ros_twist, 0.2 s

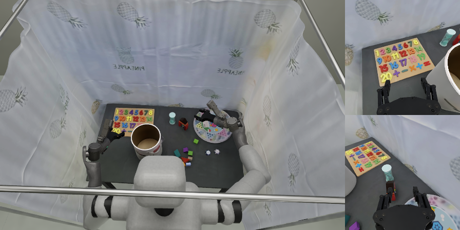R 623 -174 199, 55 71 -44, 79 -62 0, 50. L 471 329 211, 79 -20 -58, -25 -97 -1, 72. Camera -121 -33 1366, 53 2 -85, 4 -100 0

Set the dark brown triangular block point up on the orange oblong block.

finished: true
